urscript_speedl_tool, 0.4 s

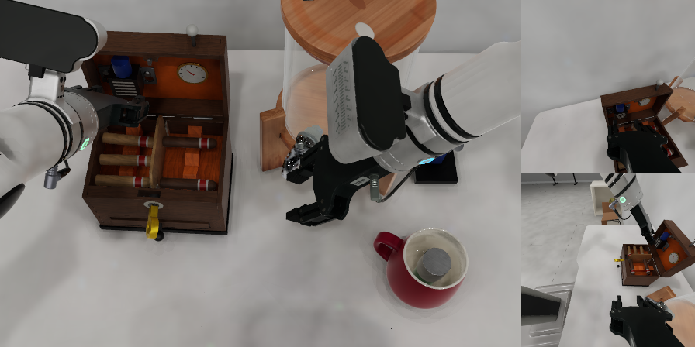R 43 589 264, -54 84 2, 3 0 100, 40. L -169 579 380, 8 75 66, 97 8 -22, 45. Camera 768, 0 90 44, 100 0 0

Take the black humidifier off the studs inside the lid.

speedl(in_tool([0.000, 0.000, 0.000, 0.00, 0.00, 0.00]), a=5) # right
rq_move(90) # right
speedl(in_tool([0.014, -0.006, 0.004, 0.12, 0.12, -0.40]), a=5) # left
rq_move(66) # left
